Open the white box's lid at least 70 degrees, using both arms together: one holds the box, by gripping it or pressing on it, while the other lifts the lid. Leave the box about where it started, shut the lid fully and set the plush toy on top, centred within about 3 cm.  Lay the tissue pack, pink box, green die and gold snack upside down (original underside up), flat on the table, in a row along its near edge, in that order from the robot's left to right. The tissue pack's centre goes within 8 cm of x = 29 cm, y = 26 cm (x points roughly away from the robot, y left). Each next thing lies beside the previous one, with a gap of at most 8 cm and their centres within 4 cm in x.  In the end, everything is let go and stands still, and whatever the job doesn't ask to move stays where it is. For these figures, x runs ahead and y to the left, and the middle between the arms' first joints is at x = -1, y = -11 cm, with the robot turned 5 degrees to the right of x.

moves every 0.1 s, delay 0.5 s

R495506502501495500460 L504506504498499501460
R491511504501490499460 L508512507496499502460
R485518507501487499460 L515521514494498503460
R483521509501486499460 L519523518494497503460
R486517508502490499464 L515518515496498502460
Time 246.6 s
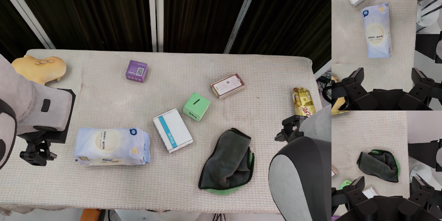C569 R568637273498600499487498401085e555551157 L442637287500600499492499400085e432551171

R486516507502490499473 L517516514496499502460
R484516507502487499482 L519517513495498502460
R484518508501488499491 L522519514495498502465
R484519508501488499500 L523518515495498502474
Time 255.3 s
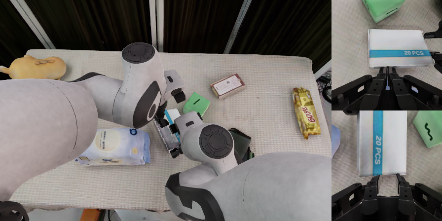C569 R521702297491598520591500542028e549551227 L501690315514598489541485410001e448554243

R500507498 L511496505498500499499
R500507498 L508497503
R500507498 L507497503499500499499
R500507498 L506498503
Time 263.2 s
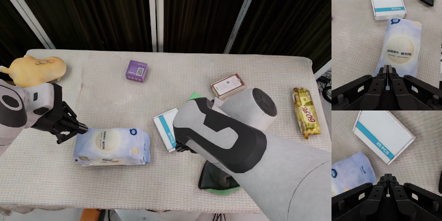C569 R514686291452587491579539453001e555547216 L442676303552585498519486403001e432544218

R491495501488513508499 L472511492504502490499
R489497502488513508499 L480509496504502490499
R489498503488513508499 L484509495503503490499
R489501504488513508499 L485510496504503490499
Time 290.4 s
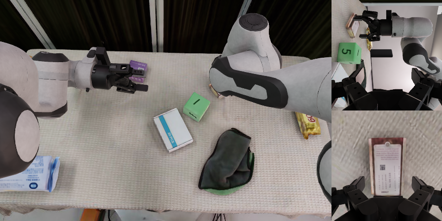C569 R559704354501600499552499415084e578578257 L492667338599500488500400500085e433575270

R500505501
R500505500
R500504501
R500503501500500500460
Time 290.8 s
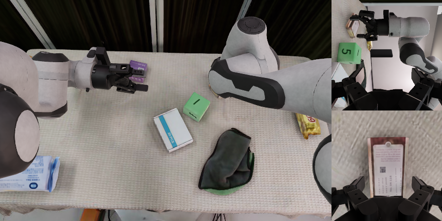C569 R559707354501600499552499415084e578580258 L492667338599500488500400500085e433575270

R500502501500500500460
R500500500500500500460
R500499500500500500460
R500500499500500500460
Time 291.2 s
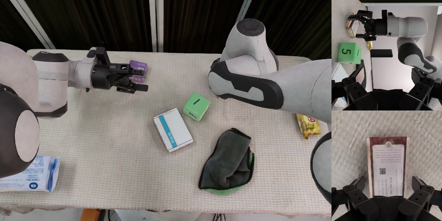C569 R559709355501600499552499415084e578581258 L492667338599500488500400500085e433575270

R500500499500500500460
R500491499500499501460
R499483499500498502490
R491466498499493507490
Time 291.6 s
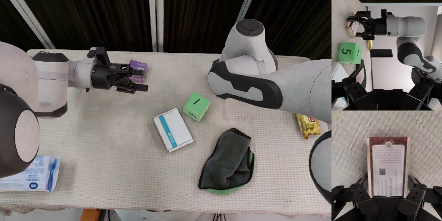C569 R559709355501600500552499415068e578581259 L492667338599500488500400500085e433575270

R483457496497489511490
R476456490497488513490
R473460486498487514490
R469467479500487515490
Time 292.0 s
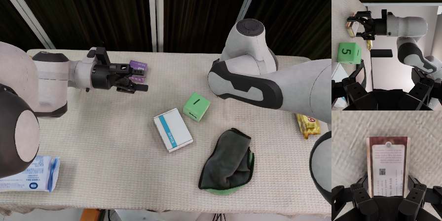C569 R559707355500600500553500415068e578580258 L492667338599500488500400500085e433575270

R470469475501488515490
R474476473502490514490
R476482475502491514490
R482489482502494511490
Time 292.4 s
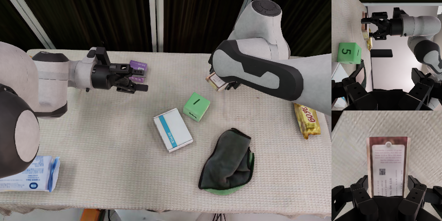C569 R551691353486599496565506425068e582574252 L492667338599500488500400500085e433575270

R481491482503494511490
R476490479505492513490
R481492482503495510490
R483496485504496511490
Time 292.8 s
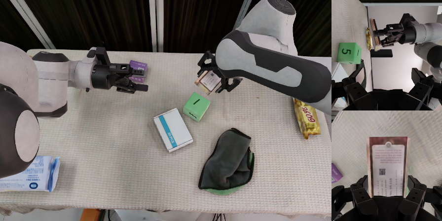C569 R539680343467594494575522437068e586567244 L492667338599500488500400500085e433575270

R475497484506493515490
R467500483507493518490
R471502487507494517490
R472499496507495518490
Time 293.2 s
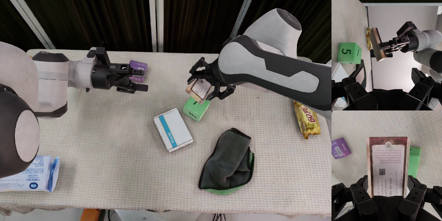C569 R530677335452588493576537446068e591566239 L492667338599500488500400500085e433575270

R473497498508496518490
R477494502508497518490
R478492501508497517490
R482489503509497517490
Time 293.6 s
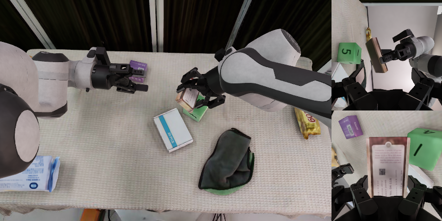C569 R518677328434575495569559458068e601572238 L492667338599500488500400500085e433575270

R484489504509498517490
R488489503508499518490
R490489503508499518490
R491488502509499518490
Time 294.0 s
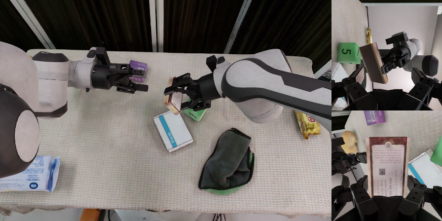C569 R508676328419558497556577469068e611584240 L492667338599500488500400500085e433575270

R492488502509499518490
R493489502509499518490
R495490503509500517490
R497492502506500513490
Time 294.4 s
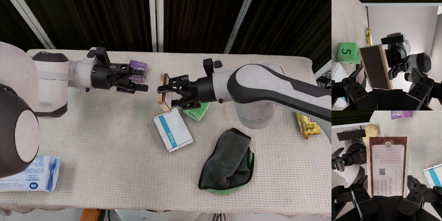C569 R501672329406534501533593482068e621605240 L492667338599500488500400500085e433575270

R498493501504500509490e499509501
R500494502503500504490e498494503
R500495503
R500497502
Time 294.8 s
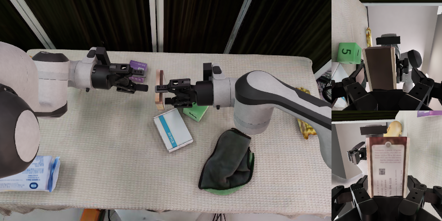C569 R497669329401512502512599494068e626621239 L492667338599500488500400500085e433575270

R501498501
R502498501
R501497501
R501498501
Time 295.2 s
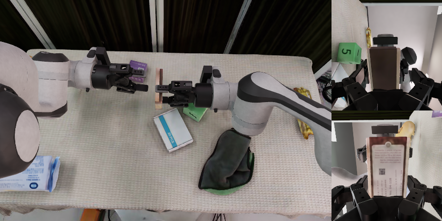C569 R496668329400501503501600499068e626628239 L492667338599500488500400500085e433575270

hold
hold
hold
L504502501
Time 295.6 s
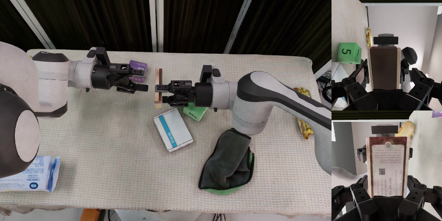C569 R496668329400501503501600499068e626628239 L492667338599500488500400500085e433575270

L508503502
L513504503
L513503504
L511503504
L508502503
L507501502
L507500501
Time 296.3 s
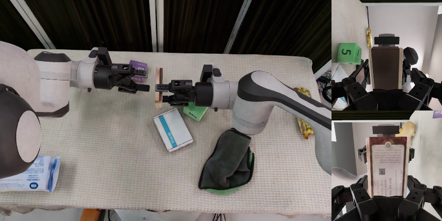C569 R497667329400501503501600500068e626628239 L494667338599500488500400500085e434575270

L506500501
L505500501
L505500501
L504500501499500500460
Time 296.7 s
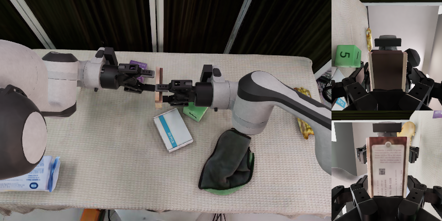C569 R497667329400501503501600500068e626628239 L498668339599500488500400500085e435576271

L503500501499500500460
L501500501500500500460
L500500501500500499460
L500500501500500499460
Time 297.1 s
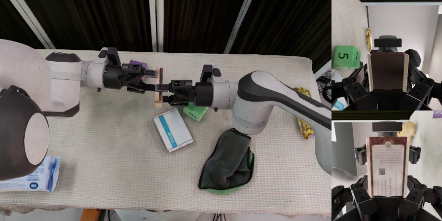C569 R497667329400501503501600500068e626628239 L500668339599500488500400500085e436576271

L500500501500500499460
R500500500500500500517 L500500501500500500460
R500500500500500500517
R506500499500500499517e500485500 L491500501
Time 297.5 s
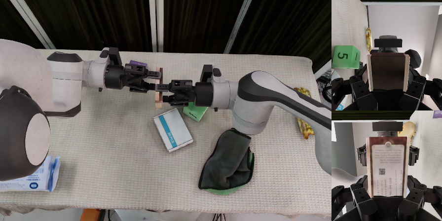C569 R497667329400501503501600500068e626628239 L501668339599500488500400501068e437576271

R512500500499500498511e502480498 L483500501500500502490
R517501500498501494500 L473503491500501508490
R516501500498502492500 L471504482499501512490
R511503499498502492500 L478501481499501511490
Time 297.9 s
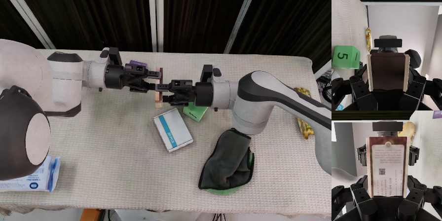C569 R497667329400501503501600500071e626627239 L501668339599500488500400501068e436576271

R509503499498502491500e499472496 L483504477499501511490
R510504501497503490500 L484510473499501513490
R511503500497503490500 L483509470499500513490
R511503500497503490500 L483506470500500513490
